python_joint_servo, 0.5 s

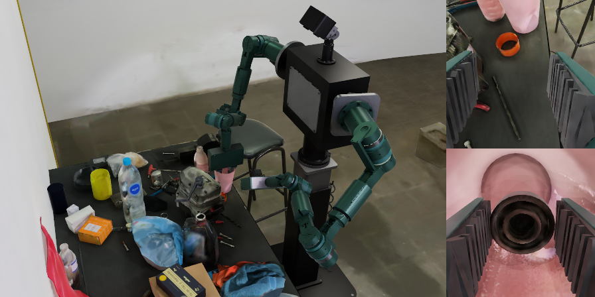R joints -75 90 63 -104 5 120 134, 280 -180 70, -1 -7 -100, -100 0 1, 34. L joints 32 55 7 -125 -21 42 -28, 263 60 205, 11 -77 -63, -98 2 -20, 40. Camera 866 1413 1391, -28 -78 -56, -94 34 0
right.servo_j([-1.308, 1.579, 1.106, -1.818, 0.087, 2.093, 2.334])
right.gripper.move(0.034)
left.servo_j([0.563, 0.966, 0.116, -2.188, -0.369, 0.734, -0.492])
left.gripper.move(0.040)

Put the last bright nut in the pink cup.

right.servo_j([-1.308, 1.579, 1.100, -1.811, 0.079, 2.095, 2.334])
right.gripper.move(0.049)
